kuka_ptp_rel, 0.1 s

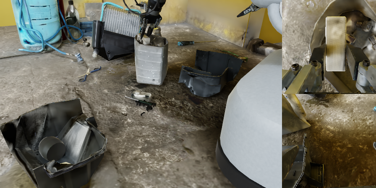R joints -129 58 68 112 39 -7 -25, 260 -460 287, 79 13 -60, 15 -99 -2, 101. L joints -3 -84 70 -72 -119 26 -57, 536 -114 210, 41 -9 -91, -36 -93 -8, 26. Camera -142 735 527, 55 -68 -48, -77 -64 0

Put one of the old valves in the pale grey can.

L: PTP_REL {A1 0.21, A2 -0.22, A3 0.16, A4 0.55, A5 0.27, A6 -0.05, A7 0.39}
L: GRIP(0.0)
